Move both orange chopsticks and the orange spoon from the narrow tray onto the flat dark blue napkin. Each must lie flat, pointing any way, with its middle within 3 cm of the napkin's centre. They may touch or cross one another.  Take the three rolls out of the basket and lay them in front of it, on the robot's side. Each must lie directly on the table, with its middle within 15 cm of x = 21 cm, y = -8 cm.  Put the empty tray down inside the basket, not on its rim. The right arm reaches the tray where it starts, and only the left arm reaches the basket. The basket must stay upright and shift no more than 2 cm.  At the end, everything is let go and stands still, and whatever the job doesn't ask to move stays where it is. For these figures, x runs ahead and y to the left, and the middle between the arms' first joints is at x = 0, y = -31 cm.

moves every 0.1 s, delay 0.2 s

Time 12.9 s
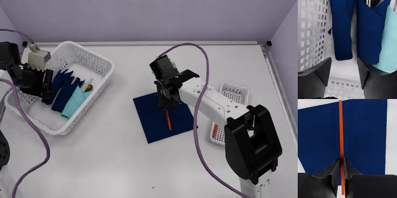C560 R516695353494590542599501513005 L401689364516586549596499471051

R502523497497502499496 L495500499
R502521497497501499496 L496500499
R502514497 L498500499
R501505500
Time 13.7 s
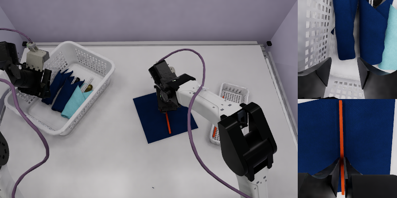C560 R516701352495592540599500512005 L400689364516586549595500469051

R501498499
R501498499
R500497500
R499497500
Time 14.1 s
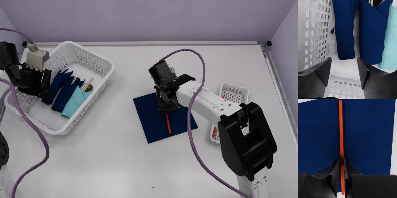C560 R516701352496592540599500512005 L400689364516586549595500469051

R499497500
R499497500
R500497500
R500497500
R499497500
R499497500
R499497500
R500497500
R500497500
R499500500
R499502500
R499502500500500500514
R500502500500500500509
R500502500500500500507
hold
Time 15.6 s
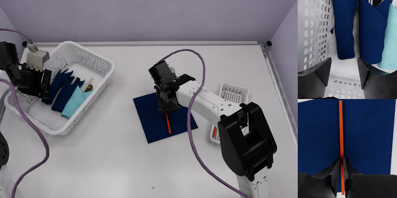C560 R516701352496592540599500512015 L400689364516586549595500469051

R500496500 L498505503502500500500
R501489500 L496510505505500501500
R507472499500501500508 L496521504504500501500
R513455498500502500508 L497532501
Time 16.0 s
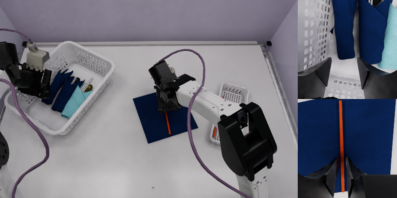C560 R516701352496592540599500512013 L400689364516585550595500469051

R532440496501505499507 L498531499501500500500
R551434495502508499500 L498529498
R575449490501512497500 L498522498501500500500
R589469484499514495500 L498516498
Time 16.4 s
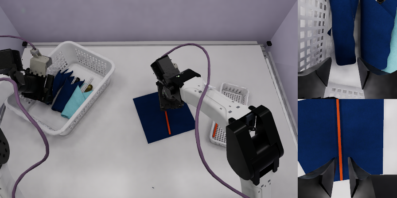C560 R524685351496591542600501506021 L400698363516586549595500470051

R594494477495513493500 L498512499500500500500
R592509475493512492500 L499511498
R584514480494510492500 L499510497
R576513483496508493500 L499507498
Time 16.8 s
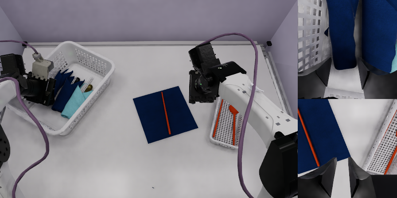C560 R549678347505591542600499490021 L400701363516586549595500470051

R564512488499506494500 L499505498
R555512492500505495500 L499505498
R542514497501503496500 L499505498
R533516500502501497500 L499505497
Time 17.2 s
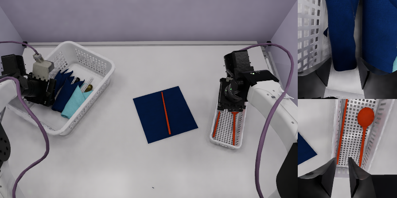C560 R571682341514592536597494478021 L400701363516586549595500470051

R522517502502499497500 L499505498
R514515503502499498500 L499503499
R508510506502498499500 L499502499
R505507506502498499500 L499502498
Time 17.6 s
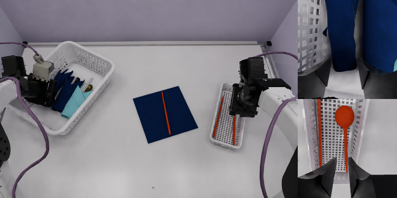C560 R579687339517592535597492475021 L400702363516586549595500470051

R504506505 L499502498
R503506503 L499502498
R503506502 L500502498
R503506501 L500502497
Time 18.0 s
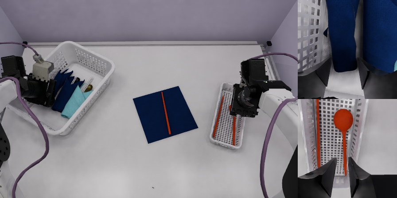C560 R580687340517591537597492476021 L400702363516585550595500470051

R503506501 L500502497
R503506500 L500502498
R502505500 L500502497
R501504500 L500502497
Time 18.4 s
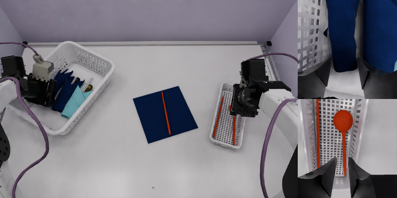C560 R580688341517591538597492476021 L400702363516585550595500470051

R500504500 L500502498
R500504500 L499502497
R500504500 L499502498
R500503499 L500502497
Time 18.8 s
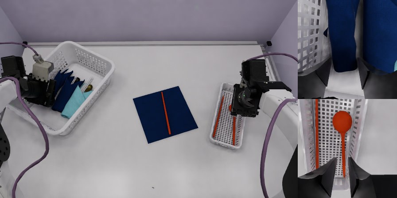C560 R581688341517591538597492477021 L400702363516585550595500470051

L500502498
L500502498
L500502497
L499502497
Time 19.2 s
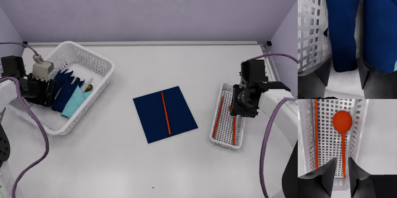C560 R581689341517591537597491477021 L400702363516585550595500470051

R500505505502500500500 L499501496
R500511510505499500500 L499501496
R501520509504499500500 L499501496
R501527506503499500500 L499501496
R502525504501499500500 L499501496499500501460
R502521502 L499501496499500500460
R501514503501499500500 L499501495498500501460
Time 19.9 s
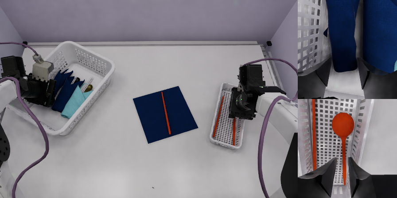C560 R581697341517591538597492477021 L400702363516585550595500470041

R501510502 L499501495498500501461
R500507501500500500500 L499501495498500501461
R500507499 L499501495498500501461
R500505499 L499501495
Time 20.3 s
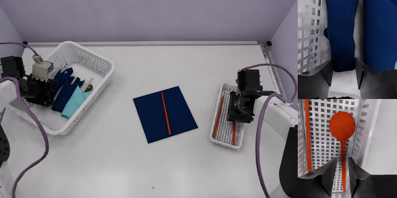C560 R581701341516591538597492478021 L400702363517585550595500469039

R500503499 L499501495
L499501495
L499501495
L499501495
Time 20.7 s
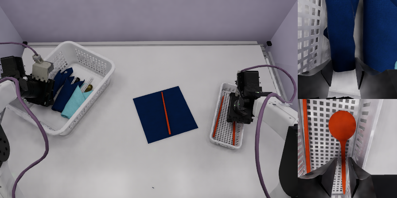C560 R581701340516591538597492478021 L400702363517585550595500469039

L500501495
L499501495
L499501495
L499501495
R500500500 L499501495
R500500500500500500478 L499501495
R500500500500500500478 L500501495
R501500499500500499487 L500501495
R501500499499500499489 L499501495
R501500499499500499489 L499501495
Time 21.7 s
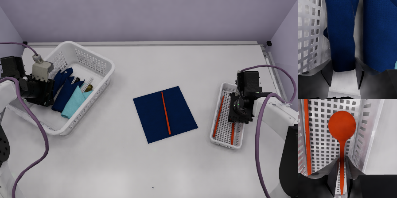C560 R581702341516591538597492478011 L400702363517585550595500469039

R501500499499500499489 L499501495
R499493499 L500501495
R498486500 L500501495
R491468501499499499490 L499501495
R484450503499498499490 L499501495
R463436509501494500490 L500501495
R442429513503491500490 L499501495
R422443511502487500490 L499501495
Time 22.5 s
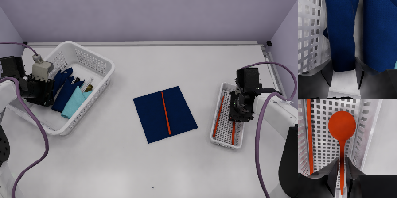C560 R578695342516592536598491481011 L400702363517585550595500469039

R414461508501486500490 L499501495
R413480505499486500490 L499501495
R414496506497487499490 L499501495
R418504508497487499490 L500501495
